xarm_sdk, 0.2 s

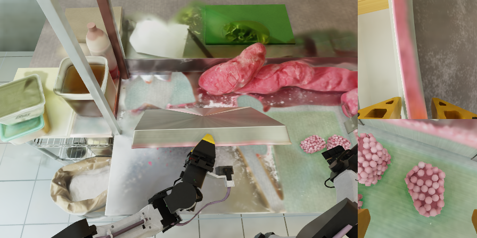R 246 -552 84, 21 -59 -78, -94 -34 1, 94. L 292 -70 253, 92 -37 9, 15 14 -98, 27. Camera 58 7 851, 45 0 -89, -1 -100 -1
right.set_servo_cartesian([245.6, -552.0, 84.3, 179.6, -38.8, -69.6])
right.set_gripper_position(850)
left.set_servo_cartesian([292.3, -70.2, 252.8, -84.7, 10.4, -110.9])
left.set_gripper_position(243)

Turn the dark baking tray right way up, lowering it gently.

right.set_servo_cartesian([245.6, -552.0, 84.3, 179.7, -38.9, -69.6])
left.set_servo_cartesian([290.3, -68.9, 291.6, -77.4, 6.7, -111.4])
left.set_gripper_position(0)
